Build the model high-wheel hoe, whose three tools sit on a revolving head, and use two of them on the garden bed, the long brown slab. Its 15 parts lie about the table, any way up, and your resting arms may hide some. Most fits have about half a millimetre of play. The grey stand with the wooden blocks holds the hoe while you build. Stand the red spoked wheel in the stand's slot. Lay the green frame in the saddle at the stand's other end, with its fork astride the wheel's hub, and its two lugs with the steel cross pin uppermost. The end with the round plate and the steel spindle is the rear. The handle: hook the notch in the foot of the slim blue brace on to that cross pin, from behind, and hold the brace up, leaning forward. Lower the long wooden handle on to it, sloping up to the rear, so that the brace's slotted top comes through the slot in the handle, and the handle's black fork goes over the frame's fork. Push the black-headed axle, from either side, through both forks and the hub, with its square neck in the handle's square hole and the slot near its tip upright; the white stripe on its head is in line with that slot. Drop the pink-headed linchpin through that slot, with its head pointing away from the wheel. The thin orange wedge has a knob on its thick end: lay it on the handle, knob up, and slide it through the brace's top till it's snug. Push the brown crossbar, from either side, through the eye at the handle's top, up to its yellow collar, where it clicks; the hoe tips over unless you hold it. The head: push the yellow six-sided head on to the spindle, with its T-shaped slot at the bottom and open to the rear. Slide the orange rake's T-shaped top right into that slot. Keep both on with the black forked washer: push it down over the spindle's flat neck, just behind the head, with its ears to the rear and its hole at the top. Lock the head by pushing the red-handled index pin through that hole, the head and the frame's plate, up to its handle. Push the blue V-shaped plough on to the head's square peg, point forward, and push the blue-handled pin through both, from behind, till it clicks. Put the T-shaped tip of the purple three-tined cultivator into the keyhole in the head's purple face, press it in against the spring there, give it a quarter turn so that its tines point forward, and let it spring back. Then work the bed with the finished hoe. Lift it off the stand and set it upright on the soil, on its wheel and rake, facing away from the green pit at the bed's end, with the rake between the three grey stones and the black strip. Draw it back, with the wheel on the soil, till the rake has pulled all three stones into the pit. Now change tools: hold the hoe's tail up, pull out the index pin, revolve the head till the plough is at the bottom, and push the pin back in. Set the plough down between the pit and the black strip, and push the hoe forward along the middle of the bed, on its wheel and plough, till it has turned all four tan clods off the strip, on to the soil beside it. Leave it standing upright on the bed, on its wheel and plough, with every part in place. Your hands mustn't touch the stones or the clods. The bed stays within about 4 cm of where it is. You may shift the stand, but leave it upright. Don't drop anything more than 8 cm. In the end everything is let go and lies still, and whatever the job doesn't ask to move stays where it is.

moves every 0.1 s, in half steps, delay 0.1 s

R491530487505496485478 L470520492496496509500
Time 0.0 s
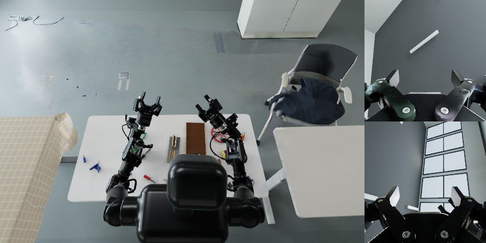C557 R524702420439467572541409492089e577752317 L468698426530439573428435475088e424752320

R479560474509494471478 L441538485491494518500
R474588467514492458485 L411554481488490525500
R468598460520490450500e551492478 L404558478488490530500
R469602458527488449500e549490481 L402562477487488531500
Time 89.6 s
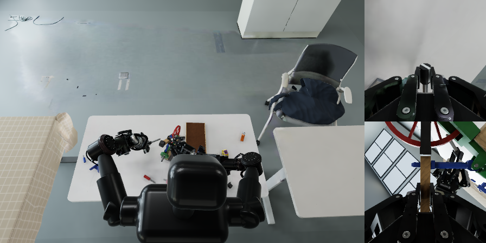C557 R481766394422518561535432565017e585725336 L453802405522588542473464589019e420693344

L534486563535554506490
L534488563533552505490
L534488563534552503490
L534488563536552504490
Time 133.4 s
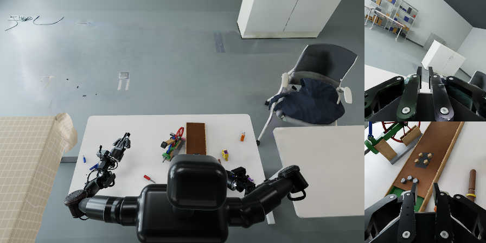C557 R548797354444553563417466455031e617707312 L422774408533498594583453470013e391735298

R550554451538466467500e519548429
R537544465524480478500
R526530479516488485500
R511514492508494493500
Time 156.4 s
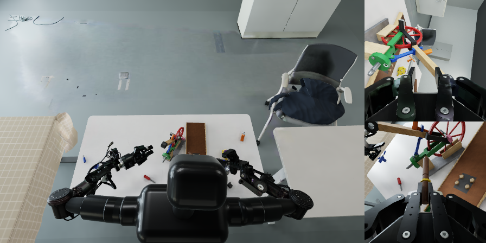C557 R523769359423550540436447444013e620721293 L465763375581514556499403525037e383719295

R422424509488470525490 L543514472455484451500
R423424507490470524490 L540510477455480451500
R437440507490476520490 L537502491456478452500
R448454506493482514490 L535496501459476451500
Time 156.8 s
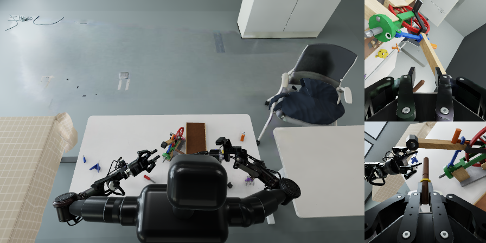C557 R508754359409538517460432438013e614726306 L473765370577505564462424552037e385726293

R458478513497490507490 L532488511462472450500
R463494517 L528484520462470450500
R480500510e491490522 L526482524466472455500
R495500502e504480511 L524482525469472458500
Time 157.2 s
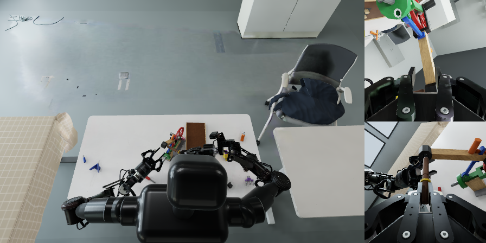C557 R499749362406533510468429438013e608728315 L479762374562501578428460557037e390736291

L521484521473476465500
L520488514478482472500
L515494510481488480500
L515498505484490483500e532534475
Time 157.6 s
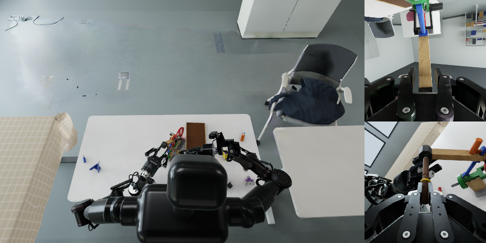C557 R499749362406534510468429438013e608726316 L482760379549504587414489549037e396744290

L507496503493494492500e525526476
hold
hold
hold
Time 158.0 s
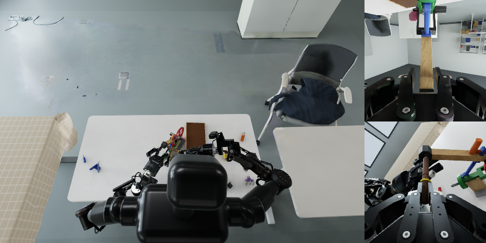C557 R499749362406534510468429438013e608726316 L483760380546507588412496547037e399748288

hold
Le489488523
Le478474549
hold
hold
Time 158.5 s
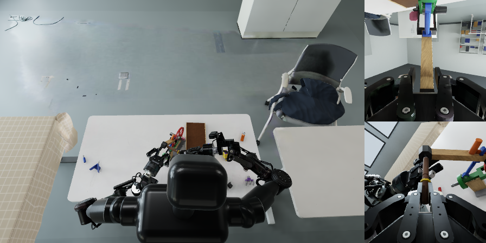C557 R499749362406534510468429438013e608726316 L484759379546506588412496547037e398746293

hold
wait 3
L505504513
L511506523
L513504524e523526493
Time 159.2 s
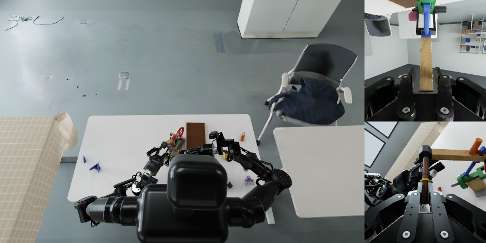C557 R499749362406534510468429438013e608726316 L484760381546507588412496547037e398746294

L508500515e521524479
L504502511
L506504512
L506504514
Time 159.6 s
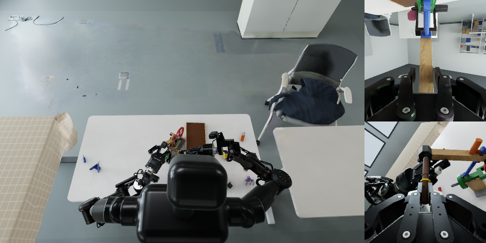C557 R499749362406534510468429438013e608726316 L486760384546506588412496547037e401749293

L506502514e520518487
L506502514e523520484
L503504512
L503504508
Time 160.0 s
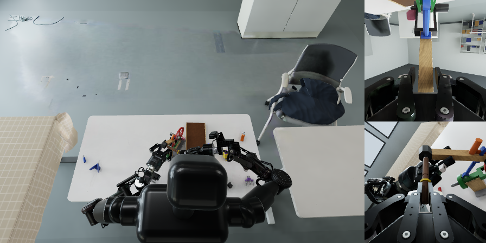C557 R499749362406534510468429438013e608726316 L487761387547506588412496547037e404752293

L503500504
hold
hold
hold
L500500500500500500462
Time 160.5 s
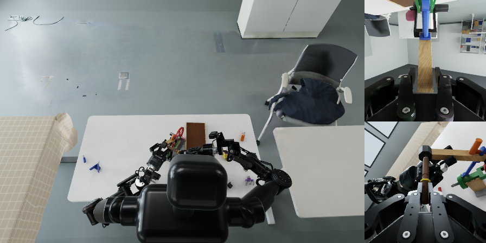C557 R499749362406534510468429438013e608726316 L487761388546507588412496547037e405752293

L500500500500500500462
L500500500500500500476
L500500500500500500477
L500500500500500500477
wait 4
R497500501501500503490
R496500500502498505490
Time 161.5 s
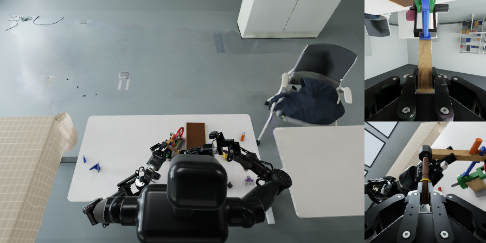C557 R499749362406533510468429437013e608726316 L487761388546506588412496547024e405752293

R496502498
R498502499
R496502500
R493502501
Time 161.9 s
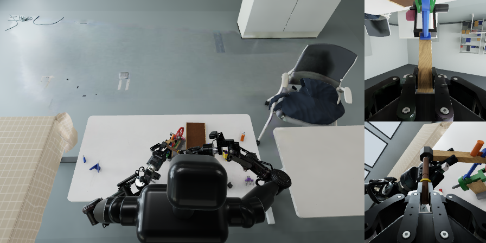C557 R499749362406531510470429437013e608727316 L487761388546507588412496547024e405752293

R492502503
R492500503
R492500503
R492500503e498492508
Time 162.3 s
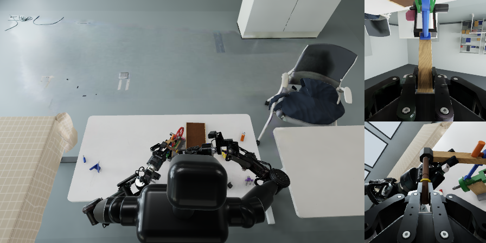C557 R497749363406531510470429437013e607727317 L487761388546506588412496547024e405752293

R495500502e500490509
R496500500
R496498500
R495498502
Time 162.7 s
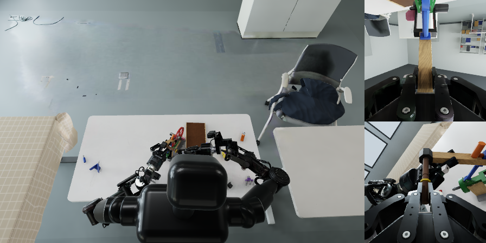C557 R496749363406532510469429437013e607726318 L487761388546506588412496547024e405752293

R493498501
R493500501
R493500501
R492498503
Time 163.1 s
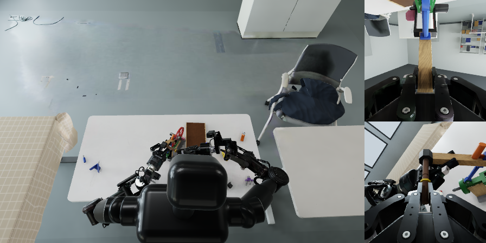C557 R496749364406532510469429437013e606726319 L487761388546506588412496547024e405752293

R495498502
hold
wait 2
Le487486523
Le476472546
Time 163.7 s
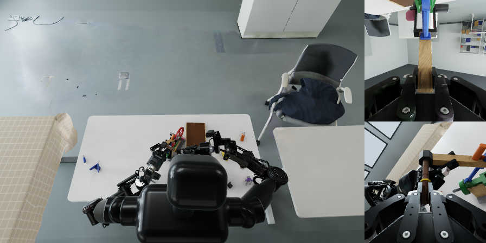C557 R495749364406532510469429437013e606727319 L487761388546506588412496546024e404752294

Le475464557
hold
hold
hold
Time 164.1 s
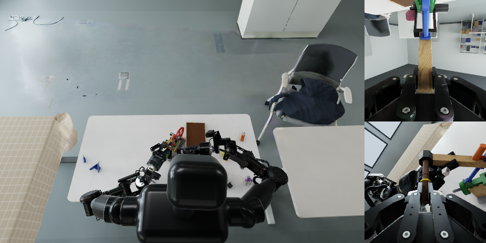C557 R495749364406532510470429437013e605727319 L487761388546506588412496547024e401747301

hold
R492500503
R483500507
R480500510 Le509516478
R480500510 Le512520470
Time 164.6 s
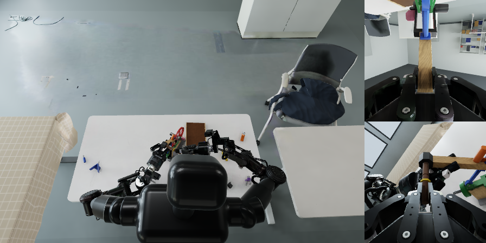C557 R493749365406532510470429437013e604727321 L487761388547506588412495547024e401747301

R480500510
R480500510
R480500510
R480500510 Le514516476
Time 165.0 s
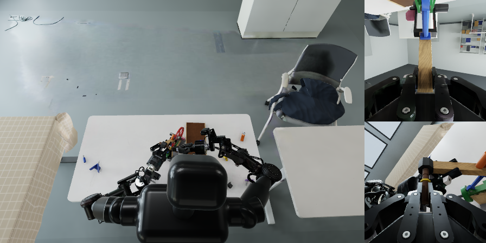C557 R488749367406532510470429437013e600728324 L487761388546506588412496547024e402749297

R482500509 Le517520470
R486502506
R488502506
R488500506 L503500499
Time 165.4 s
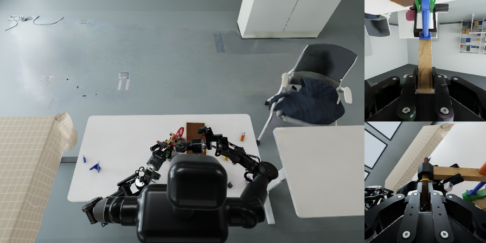C557 R485749369406531510470429437013e597729326 L487761388546506588412496547024e404752294

R486500506
R492502503
Le506506492
Le506506492
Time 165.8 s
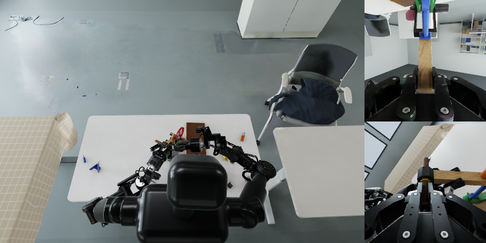C557 R483749370406532510469429437013e595729327 L487761388546506588412495547024e404752294

hold
hold
R498500499 L503500499
R497500501 L504500497
hold
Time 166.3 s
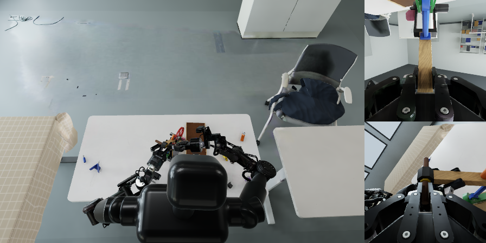C557 R483749370406532510470429437013e595729327 L487761387546507588412496546024e405752293

L504500497
L504500497
L505500498
L505500498
L504500497
L504500497
L504500497
L504500497
L504500497
L504500497
L504500497
L504500497
R500500500500500500514 L503500499500502500514
R500500500500500500511 L503500499500502500511
R500500500500500500508 L503500499500502500508
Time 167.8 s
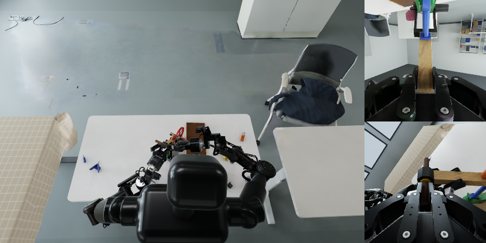C557 R483749370406531510470429437018e595729328 L488761387546506588412496547029e405753293

Le503504493
Le503504493
L495500502
L496500503
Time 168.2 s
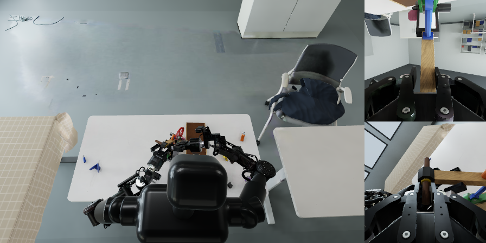C557 R483749370406531510470429437022e595729328 L488761387547506588412496547033e405753292

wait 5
Le487486523
Le476472546
Le473464556
Le482472542
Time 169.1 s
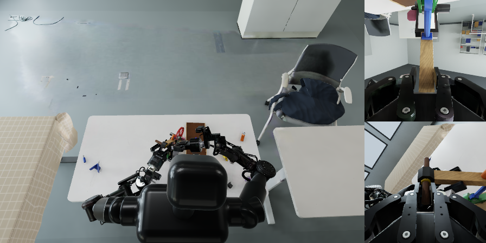C557 R483749370406531510470429437022e595729328 L488761387546507588412497547033e403750297

hold
hold
hold
hold
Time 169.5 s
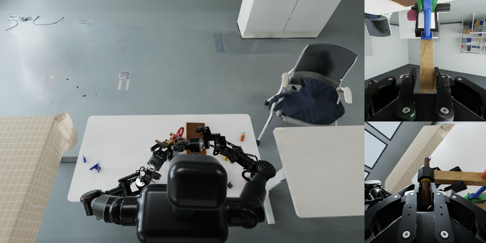C557 R483749370406531510470429437022e595729328 L488761387547506588412496547033e401747301

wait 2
R500500500500500500518 L488514479
R500500500500500500518 L476526457
R526492497500500500512 L451528463500498504500e477492438
R552482494 L434516477503496508500e471480435
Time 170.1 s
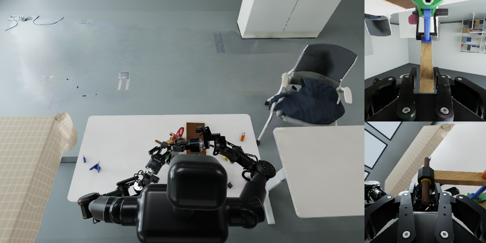C557 R484749370406532510470429437038e596728327 L484763383547506588412495547033e398745297

R576472499496504489500 L410500503506494512500
R587466504493506481500 L400486523506496514500
R599472517493508468500 L395476534507496517500
R606490525490510457500e537394498 L395478534509494518500e463440484
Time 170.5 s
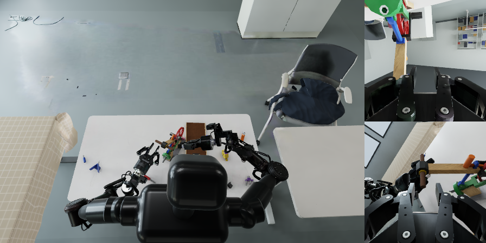C557 R500744370410542511460429441040e605719323 L466762384544506590411487544033e390737290

R605506526490512455500e524394501 L395478534509494518500e471444486
R609522528490512453500 L393480533507494517500
R601538525489512455500 L395478534509496518500
R596546526490512457500 L395478534507496517500
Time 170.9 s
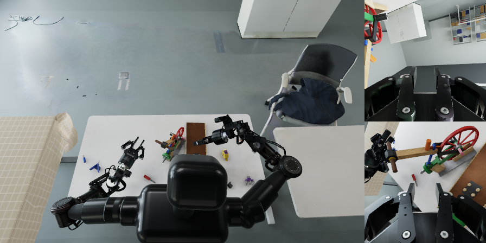C557 R522748375429570512434442452040e610701323 L445757391540504592412474540033e384725288

R592558520491510460500e482420509 L395478534507494517500
R590562521491510463500 L395474534509494518500
R583572520491510464500 L396476532510496516500
R576578517490508466500 L395474534510496516500
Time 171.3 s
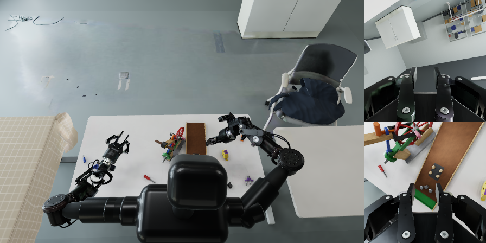C557 R542761380453587511417460462040e607689325 L423753398537503593414463535033e382716289

R573582515491506469500 L399476534507494517500
R567584513490506471500 L402474533508494515500
R565590509489508472500e464514534 L421478526507496512500
R565594509491508473500e458522535 L436484522506496510500
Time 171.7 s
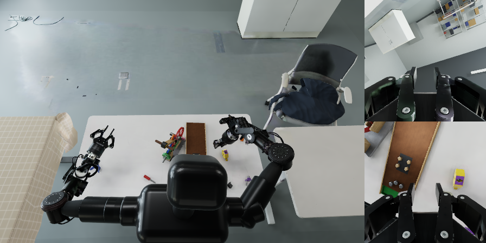C557 R557779383474596507408478469040e601690331 L403748404533502594418452530033e381714291

R559590511493506474500 L454490518504498506500
R554590508492506476500 L463490513505498504500
R540576504493506483500 L481494507
R530562501494504488500 L495500502
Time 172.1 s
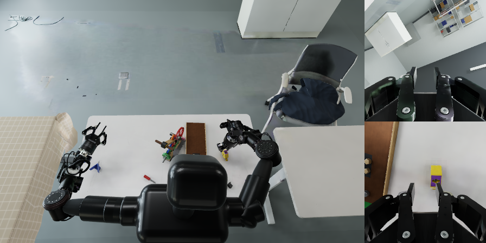C557 R569797386492600503404493474040e593697337 L394746407532500595420447527033e382715293

R521546502495502491500e465518517
R514538498496502494500e465510517
R510516503
R502504501
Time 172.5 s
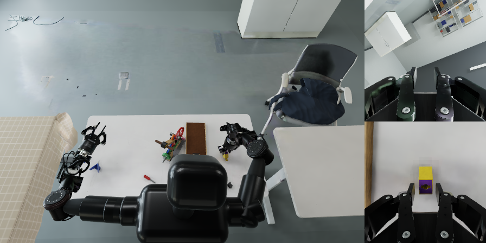C557 R574806386498600500403498476040e587702340 L394746407532500595420447527033e382715293

hold
hold
hold
hold
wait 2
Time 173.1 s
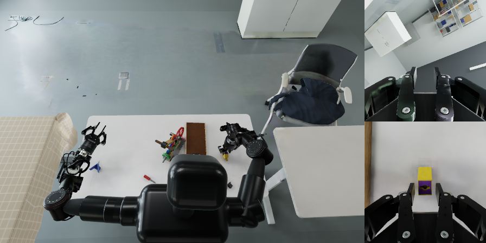C557 R574806386498600501403498476040e587701340 L394746407532500595420447527033e382716293

hold
R500472500
R501444498
R501446503499518506500
R498462499498536514500
R503484495496550518500e513484491
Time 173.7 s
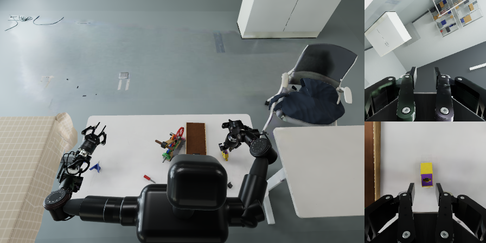C557 R573798386494600499401494486040e589696339 L394746407532500595420447527033e382716293

R503494495494558522500e515492492
R512500494495560520500
R510504494494560522500
R509506486491558522500
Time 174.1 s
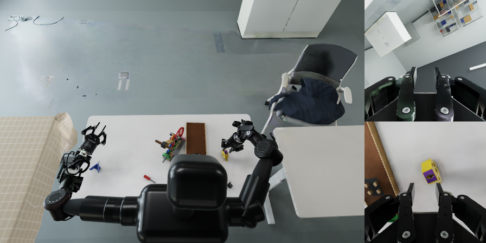C557 R572796386477597502407477529040e594695336 L394746407532500595420447527033e382716293

R508504488493560523500
R506504487493562523500
R504506487491560522500
R502504487492560525500
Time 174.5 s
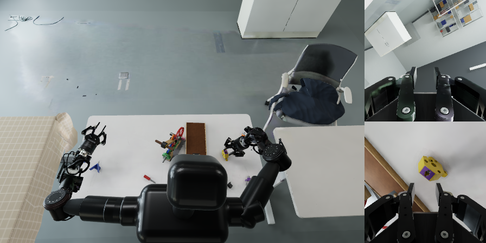C557 R572796385463592511435465567040e601695331 L394746407532500595420447527033e382716293

R501504489492560525500
R503504488492560525500
R501502489492560525500
R502504487493560523500
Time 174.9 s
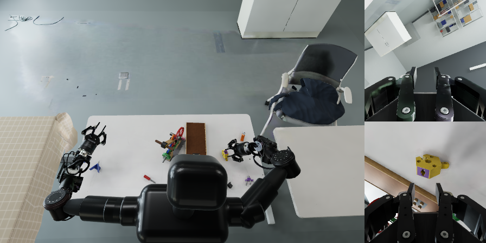C557 R573796385454585526478461589040e609696324 L394746407532500595420447527033e382716293

R499502488493560523500
R500502487492560525500
R499502488492558525500
R502504487492558525500
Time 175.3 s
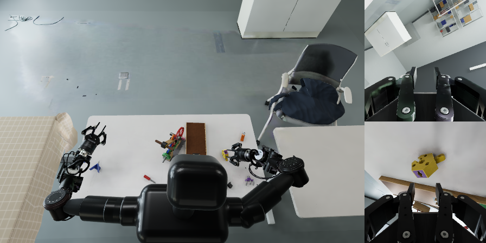C557 R574796384456578543527465590040e614696317 L394746407532500595420447527033e382716293

R502504487494560526500
R500504487492560525500
R498504486492560525500
R499502488492560525500e512522475
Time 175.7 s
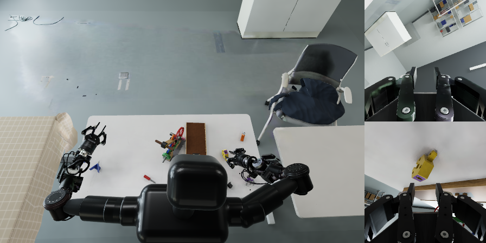C557 R576797383465573559570478568040e618698311 L394746407532500595420447527033e382716293

R500506487492558525500e510524478
R500504487493556523500
R497504488493554523500
R492520512498530514500
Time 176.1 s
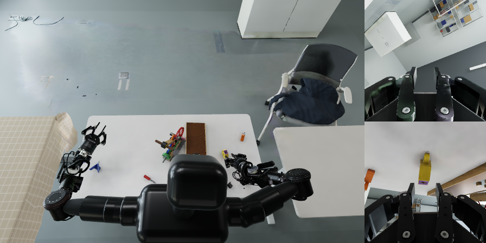C557 R578798381481571567595495532040e619703309 L394746407532500595420447527033e382716293

R492540536500506504500
R499538539
R500530533
R498516517
